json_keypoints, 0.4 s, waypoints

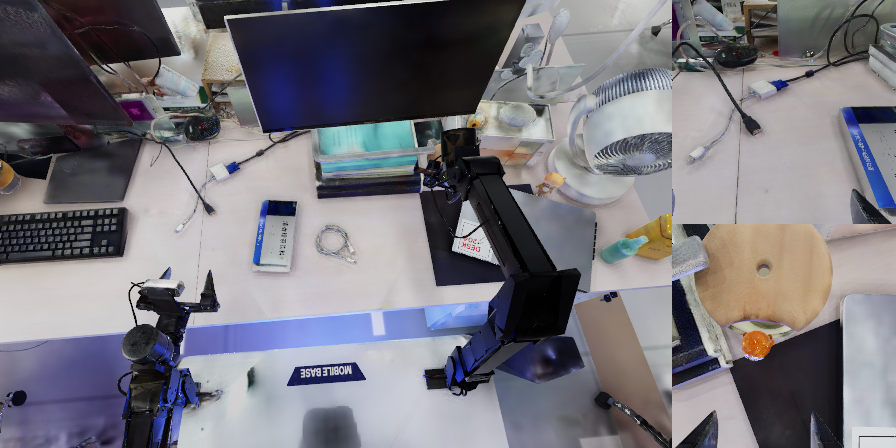R 433 -325 137, 46 -19 -87, -36 -93 1, 43. L 240 278 133, 98 -11 -18, -11 -99 0, 87. Camera 3 -45 890, 40 -1 -91, -6 -100 -2
{"right": {"points": [377.6, -302.2, 240.4, 444.7, -295.3, 136.2, 421.8, -354.4, 136.8]}, "left": {"points": [123.1, 291.4, 155.4, 234.1, 224.6, 133.2, 246.5, 331.3, 133.7]}}

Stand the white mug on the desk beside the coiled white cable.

{"right": {"points": [414.2, -306.2, 250.1, 470.1, -298.5, 140.0, 445.9, -353.7, 140.4]}}
